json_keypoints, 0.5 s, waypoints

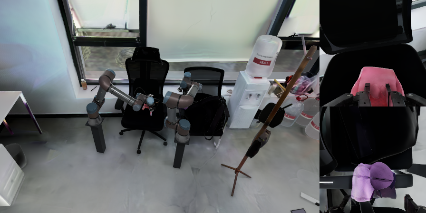R 401 -444 410, 0 0 -100, -98 -17 0, 88. L 288 -56 310, 62 20 -76, 8 -98 -19, 27. Camera -1464 -446 1932, 73 11 -68, 19 -98 5
{"right": {"points": [401.6, -443.7, 530.5, 454.3, -434.6, 410.3, 348.3, -453.2, 410.6]}, "left": {"points": [213.3, -80.1, 401.0, 289.8, -79.2, 305.6, 285.9, -33.4, 314.5]}}

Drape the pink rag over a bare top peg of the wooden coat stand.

{"right": {"points": [400.2, -444.1, 530.4, 453.4, -434.6, 410.5, 347.5, -453.3, 410.3]}, "left": {"points": [181.4, -116.3, 349.0, 265.0, -100.3, 263.8, 263.0, -80.7, 267.9]}}
